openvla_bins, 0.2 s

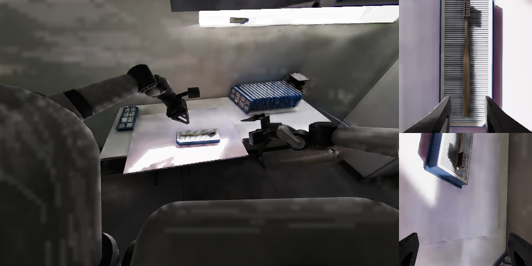R 186 -12 580, -68 -3 74, -17 -96 -20, 76. L -53 -57 589, 48 60 64, 9 69 -72, 29. Base. Camera 498, -1 -72 -70

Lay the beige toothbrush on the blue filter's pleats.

128 128 128 128 128 128 215 129 127 127 128 129 128 84 128 128 128
